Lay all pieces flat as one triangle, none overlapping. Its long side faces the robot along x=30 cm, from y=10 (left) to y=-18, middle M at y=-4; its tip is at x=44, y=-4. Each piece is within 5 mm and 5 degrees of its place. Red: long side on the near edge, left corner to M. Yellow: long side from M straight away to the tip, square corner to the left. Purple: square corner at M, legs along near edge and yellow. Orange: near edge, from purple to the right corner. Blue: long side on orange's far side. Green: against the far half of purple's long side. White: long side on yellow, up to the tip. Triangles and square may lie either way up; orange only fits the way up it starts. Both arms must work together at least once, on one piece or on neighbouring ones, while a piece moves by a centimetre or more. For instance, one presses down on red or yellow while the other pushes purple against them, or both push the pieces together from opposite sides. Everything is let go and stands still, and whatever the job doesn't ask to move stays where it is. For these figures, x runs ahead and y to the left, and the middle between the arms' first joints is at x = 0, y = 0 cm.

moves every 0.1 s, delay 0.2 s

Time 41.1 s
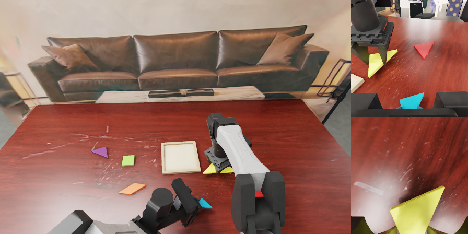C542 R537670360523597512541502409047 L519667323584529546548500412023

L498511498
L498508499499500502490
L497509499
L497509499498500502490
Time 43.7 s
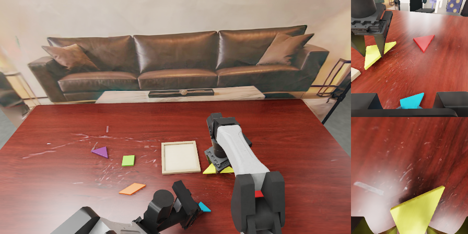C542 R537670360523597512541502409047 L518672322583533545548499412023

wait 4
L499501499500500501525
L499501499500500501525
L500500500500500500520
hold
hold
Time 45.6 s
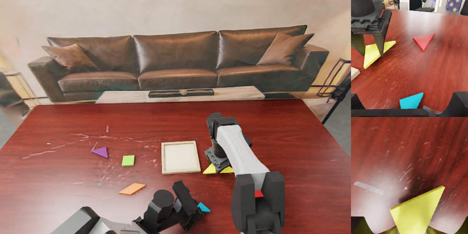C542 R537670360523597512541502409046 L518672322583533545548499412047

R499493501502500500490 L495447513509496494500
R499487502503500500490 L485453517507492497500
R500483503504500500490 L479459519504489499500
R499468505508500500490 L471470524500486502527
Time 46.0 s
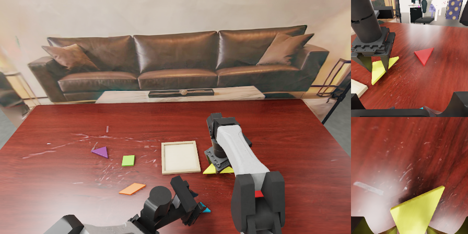C542 R537670360523597512541502409046 L518659324584524548549503413047

R498455506511499501490 L466480527497483505527
R498455506511499501490 L469488526496484505516
R491462502510493500490 L467491526494483506500
R484473496507487499490 L465490526493482506500
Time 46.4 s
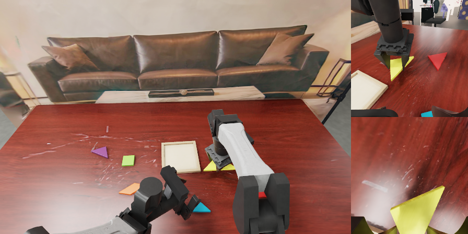C542 R537661361522596519541508409046 L509654331576528559560504420075

R482485494504486498490 L469488524494484505500
R478492494503482498490 L466485526494483504500
R477496496504480498490 L464485526493482504500
R482497496504482499490 L469486522493484503500
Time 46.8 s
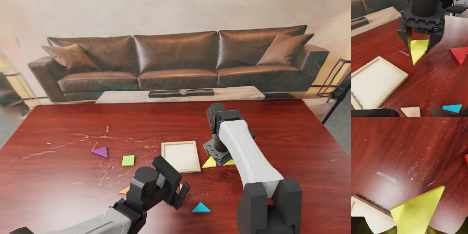C542 R533654358521595525551511415046 L499655338565538566571503430075

R480495497504481499490 L466486523493483504500
R477493498505480499490 L464488523491482504500
R478493499505482500490 L468490520492484503500
R476494496504480500490 L465493522491482503500
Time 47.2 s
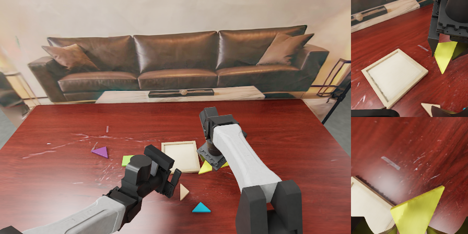C542 R528655354519594528565509425046 L490653345552546572580502440075

R475494496504479500490 L463499521489482504500
R479495497504481500490 L468503517488484503500
R477495496504480500490 L465504518487483503500
R475495495504479500490 L463504519487482503500
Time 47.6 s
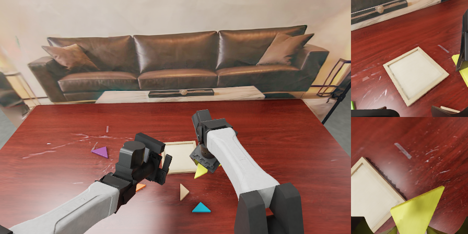C542 R522655351515594531578508438046 L479650353539552576589500454075

R478494496504481500490 L469503517488484503500
R476494495504480500490 L466502518488483502500
R475495494504479500490 L464502517487482502500
R478495496504482500490 L468502515488484502500
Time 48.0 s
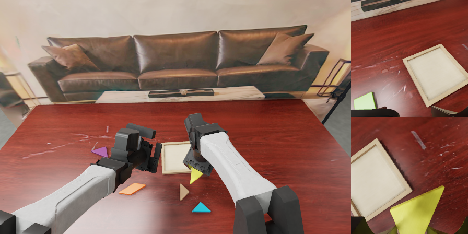C542 R516655348510594534588507453046 L470651360527561574594499467075

R477495494504481500490 L465502516488482501500
R475496494504479500490 L463502515486482501500
R478496495504481500490 L468502513488484501500
R476495494504480500490 L465504514487483501500
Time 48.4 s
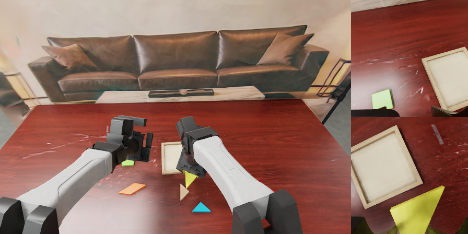C542 R510656344506593536595506469046 L460650367515569571598497482075

R474495493504478500490 L464506512485482500500
R479495495503482501490 L471507510487485500500
R476496493503479501490 L476520504486487501500
R473496492503477500490 L483534495484490501500
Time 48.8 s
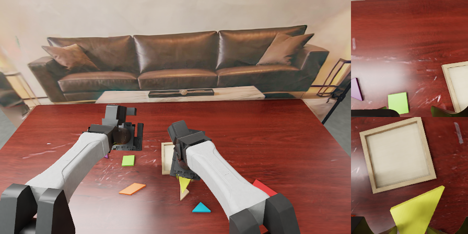C542 R503656340500593537599505487046 L450650375505576565600496497075

R470497488504474500490 L490539493486493501500
R466496486504472500490 L495538492488495501500
R466498486503472500490 L498522492492497501500
R468499488503472500490 L498508497497497501500
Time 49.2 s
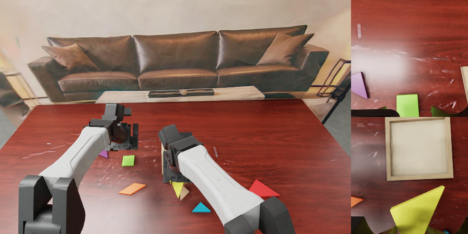C542 R497656337495593536600503506046 L446659375501583556600496503075

R477508493501479500490 L498499501
R486515495499486499490 L498496503502497501500
R492519498497491499490 L498496503502497501500
R494521500497494498490 L499496503502497501500
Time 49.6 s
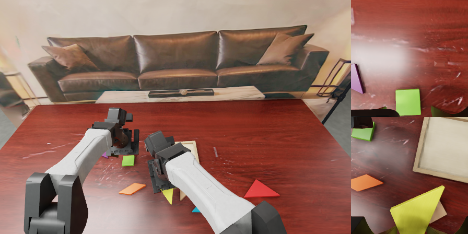C542 R488657331487593534595502531046 L446664372501586551600497504075

R494523500496495498490 L499496503
R496524500496496498490 L499496503
R496523500496497499490 L499496503
R495521500496497499490 L499496503
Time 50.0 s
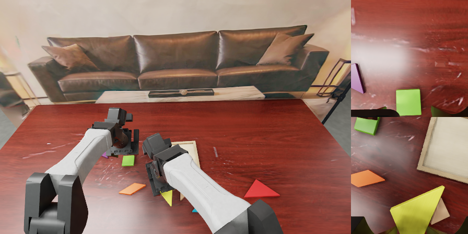C542 R488660331488594532594500534046 L446664372500586551600497505075

R495522500496498499490 L499496503
R496524500496498499490 L499496503
R496521500496498499490 L499496503
R495517500497498500490 L500496503
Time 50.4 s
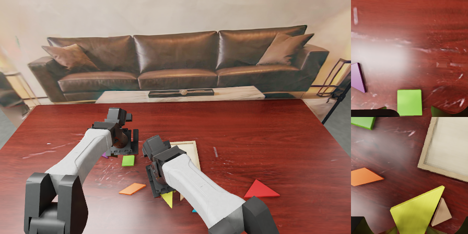C542 R489663331489595530594500534046 L445664372498586551600498507075

R495515501 L500496503
R495513501 L500496503
R495513501 L500496503
R495513501 L501496503
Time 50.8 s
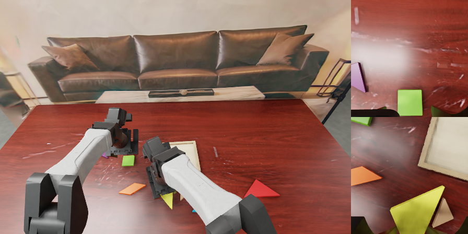C542 R489664330489595529594500534046 L445664372498586551600498507075

R496513501 L501496503
R495513501 L500496503
R496512501 L500496503
R496508501 L500496503
R496507502 L501496503
R496507501 L501496503
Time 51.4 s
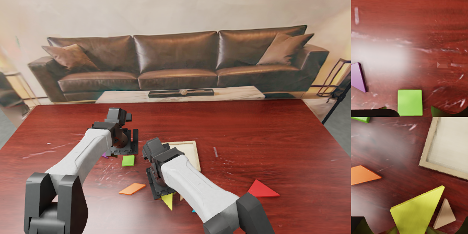C542 R488665330490595528594500535046 L445664372498586551600498507075

R496507501 L501496503
R496507501 L500496503
R497507501 L500497502
R497507501 L500497502
R497506501 L500497502
R497505501 L500497501
R498505501 L500497501
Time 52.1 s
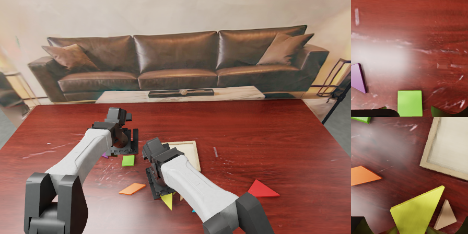C542 R488666331489595528594500535046 L445664373498586552600498507075

R498505501 L500497501
R497505501 L501497501
R498505501 L500497501
R498505501 L500497501
R498504501 L500497501
R498505501 L501497501
R498504501 L500497501
R500509501499499499490 L501505501499501500500
R501513500498499499490 L501512500498501500500
R502514500 L501515500
R503515500497500498490 L500521498496501500500
R503514500497500498490 L500524498495501500500
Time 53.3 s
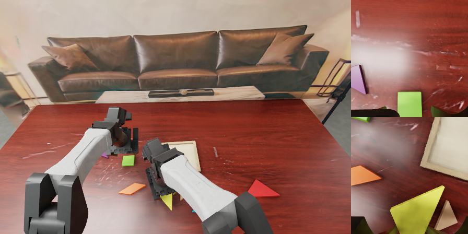C542 R488667331489596527593500536046 L445663374498585553600498507075

R503513500497500498490 L501526497495501500500
R503511500 L501525497495501500500
R502508501 L501520497496501500500
R503509501498500499490 L501519498496501500500
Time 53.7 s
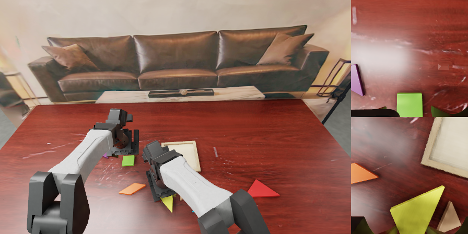C542 R489670330491596525593500536046 L445667374498586551600498507075

R504512500497500499490 L501520498496501500500
R504512500497500498490 L501520498496501500500
R504510501 L501518497497501499500
R503507501 L501514497
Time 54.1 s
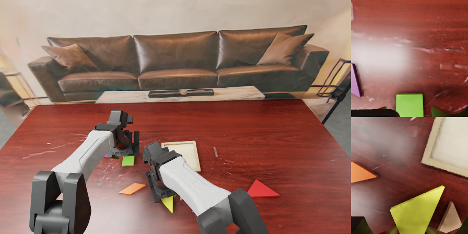C542 R489672330492597524593499536046 L445670373498587549600498507075

R503504502 L501512498
R503503502 L501513496497501500500
R503503502 L501513495496501500500
R503503502 L501513495496501500500
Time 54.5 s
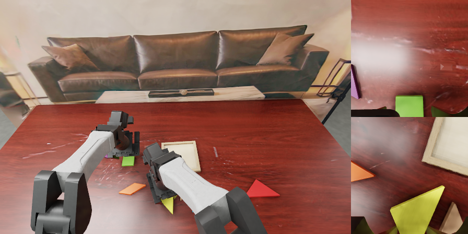C542 R489673329492597523593499536046 L445670374498587550600498507075

R503503502 L501513495496501500500
R503503502 L501513495496501500500
R503503502 L501513495496501500500
R502502502 L500513495496501500500
L500513495496501500500
L501512495497501500500
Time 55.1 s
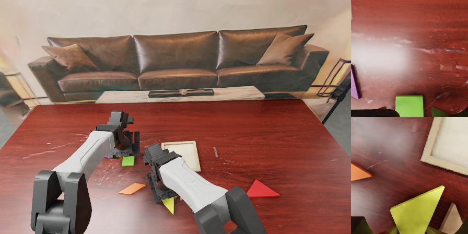C542 R490674330493597522593499536046 L445670374498587550600498507075

L501510495497501499500
L501509495
L500509495
L501509495
L501509495
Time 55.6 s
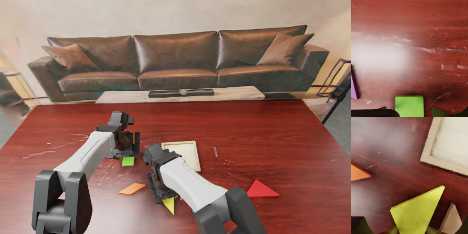C542 R490674330492597522593499536046 L445671374498587549600498507075

L501509495
L501509495
L501509495
L502509495
L501509495
L501508496
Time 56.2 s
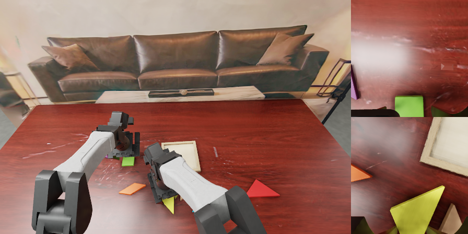C542 R490674330493597522593499536046 L445671374498587549600498507075

L500507496
L500507496
L500506496
L500506496
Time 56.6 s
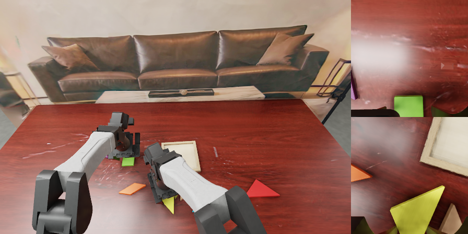C542 R490674330493597522593499536046 L445672374499587549600498507075

L500506496
L500506496
L500505497
L500505497
L500505497
L500504497
L500504497
L500504497
L500504497
L500504497
L500504498
L500504498
L500504498
L500503498
L500503498
L500503498
L499503498
L499503498
L500503498
L500503498
L500503498
L500503498
L500503498
L500503498
L500503498
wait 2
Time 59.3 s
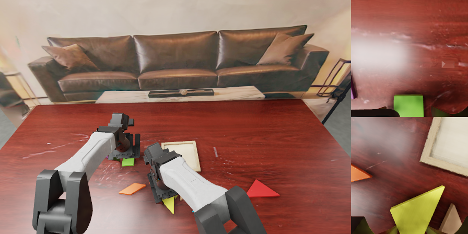C542 R490674330493597522593499536046 L446673373499588548600498507075

hold
hold
hold
R500500500500500500522 L500499500500500501461
R500500500500500500522 L499499500500500501461
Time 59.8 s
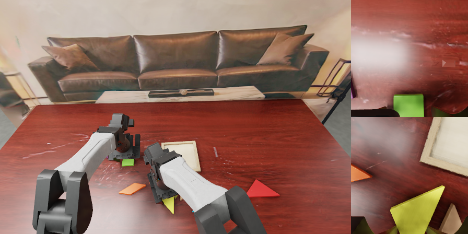C542 R490674330493597522593499536046 L445673373499588547600498507075

R500499500500500500518 L499499500500500500475
L498499500500500500491
L499499500500500500491
L500499500500500500491
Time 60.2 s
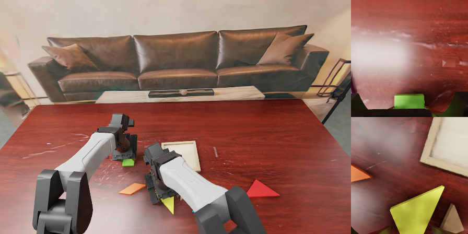C542 R490673330492597522593499536068 L445673373499588547600498507045

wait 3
R499492501502500501500
R498484503504500503500
R497469505507500505500
R497455507511501507500
R497452507511501507500
R508453507511506507500 L500492502502500500490
R520460506509512507500 L500484503503500500490
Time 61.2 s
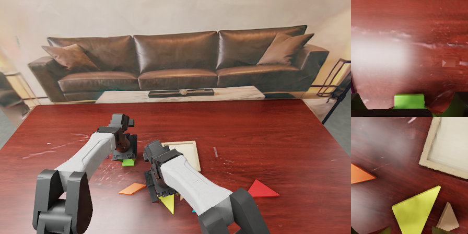C542 R489665332489595529593500536068 L445673373499588547600498507045

R522474504506512505500 L500483503503500500490
R529485502503516504505 L500469505507500500490
R531494501501518504505 L501453507510500500490
R527499499500516503500 L501449508511500499490
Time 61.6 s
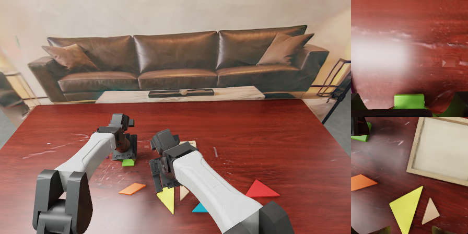C542 R495655334487592537596503527069 L445673373499588547600498507045

R529498500501517503500 L506438504513498499490
R528495502502518503500 L511433500514496498490
R527494502503518503500 L515434496514495497490
R529493504503519503500 L526446490512492496490
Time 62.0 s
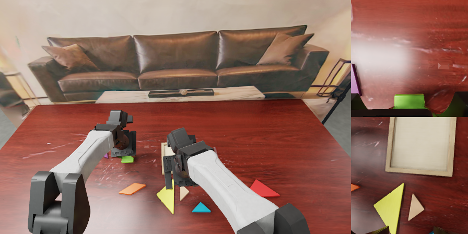C542 R505657334491593536599505511073 L446664373499585552600497507045

R531494504503519503500 L533460485509489495490
R530495503503519503500 L536472482507487495490
R530496502503519502500 L537478482506485494490
R530496502503519502500 L536479482506484494490
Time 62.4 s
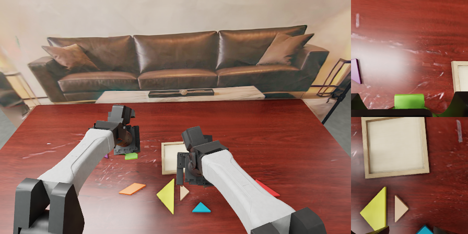C542 R515656336496593537600507493073 L456656367499583556599493512045

R529495502503518502500 L533476483507483494490
R530495502503519502500 L533474483508482494490
R531495502503519502500 L534474482507482493490
R530496502503519502500 L533475481507482493490
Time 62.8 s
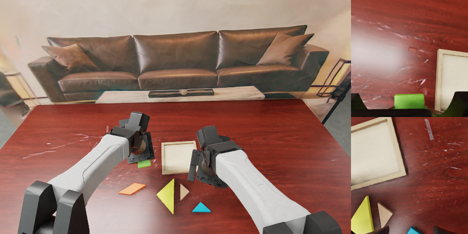C542 R525656337501593537597508476073 L468657359496584554597490523045

R531496501502519502500 L533477479505482493490
R531496501502519502500 L532479477504482494490
R530496500502519501500 L531480477504483494490
R530497499502519501500 L531480476504482494490
